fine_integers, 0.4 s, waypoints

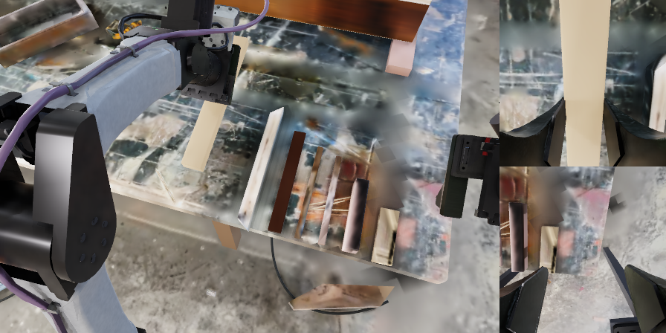R 244 -166 156, 54 -4 -84, -9 -100 -1, 85. L 472 228 92, 58 -14 -80, -23 -97 -1, 39. Camera 45 115 624, 46 7 -89, 6 -100 -4
24428,-16576,15644,29920,-1310,8892,8524,47172,22791,9249,28974,-3447,9631,3867

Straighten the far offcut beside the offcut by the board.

24428,-16576,15646,29940,-1305,8891,8586,46354,22039,10557,28782,-3386,10188,0
